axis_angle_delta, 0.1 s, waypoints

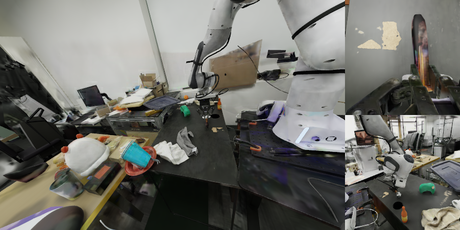R 403 -83 42, -18 47 -86, 96 26 -5, 20. Camera 227 539 463, 54 -70 -46, -84 -50 -22

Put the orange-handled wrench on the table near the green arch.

position: 2.0 -0.3 -2.3; rotation: 0.09 -1.00 0.04 2.7; gripper: 0.0
